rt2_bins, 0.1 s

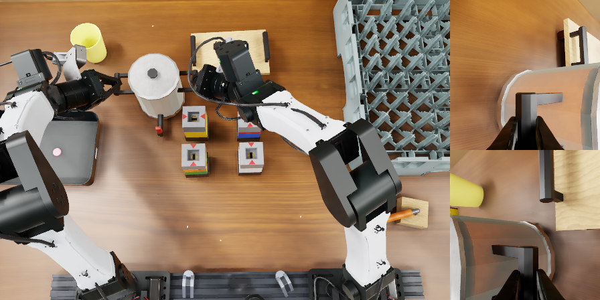R 460 89 101, 48 62 -62, 3 -71 -70, 14. L 454 284 100, 53 -60 -60, 1 -70 71, 14. Camera 33 24 898, 30 0 -95, -1 -100 -1

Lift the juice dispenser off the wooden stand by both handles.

0 128 128 128 128 128 128 255 128 128 128 128 128 128 255
